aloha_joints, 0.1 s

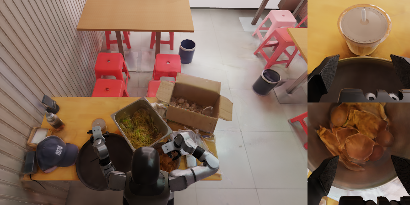R joints -50 -78 39 -31 19 26 80, 188 -126 105, -17 35 -92, 91 42 -1, 82. L joints -27 23 30 -21 6 85 -22, 327 314 71, 74 21 -64, 28 -96 0, 82. Camera -151 -12 1193, 54 -1 -84, 0 -100 2
[-0.477, 0.402, 0.529, -0.372, 0.109, 1.486, -0.385, 1.00, -0.868, -1.353, 0.685, -0.550, 0.326, 0.458, 1.390, 1.00]

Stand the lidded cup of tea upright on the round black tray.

[-0.477, 0.402, 0.529, -0.372, 0.109, 1.484, -0.385, 1.00, -0.869, -1.353, 0.684, -0.550, 0.326, 0.458, 1.390, 0.98]
